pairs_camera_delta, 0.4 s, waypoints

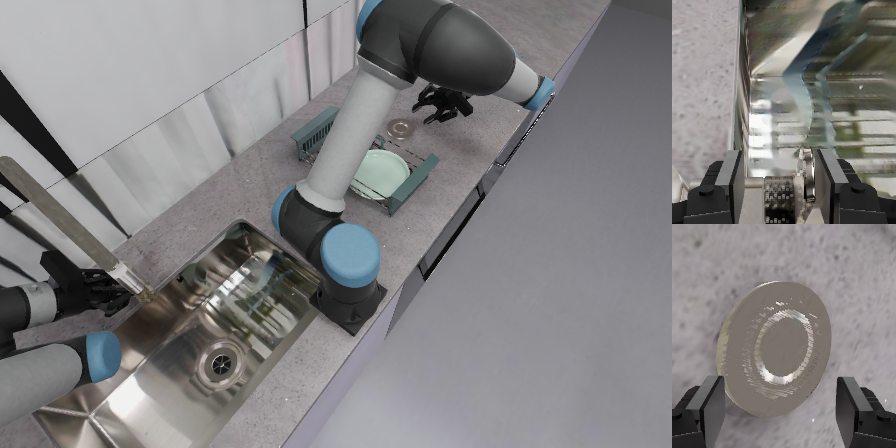R 277 -353 1170, -62 31 72, -75 -51 -43, 50. L -444 129 781, 44 -6 90, 78 51 -35, 32. Camera 1077, 0 -56 -83

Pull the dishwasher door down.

R: position x=-1 y=+0 z=+0 rotation rx=+0.0 ry=+0.1 rz=-0.1 grip=-1 | L: position x=-3 y=+7 z=-26 rotation rx=+0.2 ry=-0.2 rz=-0.1 grip=+23
